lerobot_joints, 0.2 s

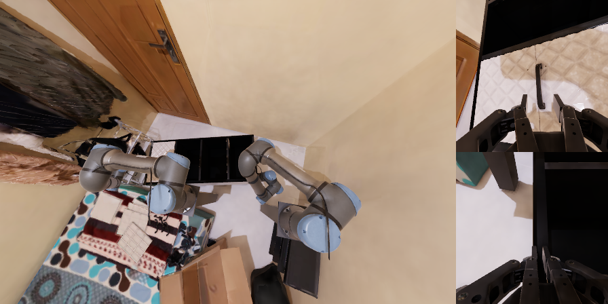R joints -40 -204 -105 58 113 -49, 229 -75 342, -10 49 -87, 98 20 0, 11. L joints 1 -182 -54 -63 66 184, 230 922 418, 42 -43 -80, -91 -15 -40, 40. Camera 71 -20 1598, 31 15 -94, 18 -98 -10
{"right_j1.pos": -40.2, "right_j2.pos": -203.8, "right_j3.pos": -104.9, "right_j4.pos": 58.0, "right_j5.pos": 113.3, "right_j6.pos": -48.7, "right_grip.pos": 13, "left_j1.pos": 1.3, "left_j2.pos": -181.6, "left_j3.pos": -54.5, "left_j4.pos": -62.9, "left_j5.pos": 65.5, "left_j6.pos": 183.5, "left_grip.pos": 46}

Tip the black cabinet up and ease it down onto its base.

{"right_j1.pos": -40.2, "right_j2.pos": -203.8, "right_j3.pos": -104.9, "right_j4.pos": 58.0, "right_j5.pos": 113.3, "right_j6.pos": -48.7, "right_grip.pos": 12, "left_j1.pos": -0.9, "left_j2.pos": -183.0, "left_j3.pos": -52.0, "left_j4.pos": -62.7, "left_j5.pos": 69.3, "left_j6.pos": 178.0, "left_grip.pos": 45}
